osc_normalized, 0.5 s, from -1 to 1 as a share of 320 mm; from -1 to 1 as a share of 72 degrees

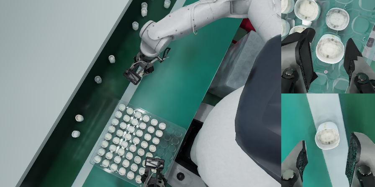R 399 -137 61, 7 34 -94, 98 -21 0, 43. L 143 206 81, 17 -47 -87, -94 -34 0, 29. Camera 266 103 1011, 9 -16 -98, -88 -48 0

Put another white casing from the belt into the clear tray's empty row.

[0.003, 0.004, -0.023, 0.000, 0.000, 0.000, 0.29, -0.002, 0.001, -0.039, 0.000, 0.000, 0.000, 1.00]
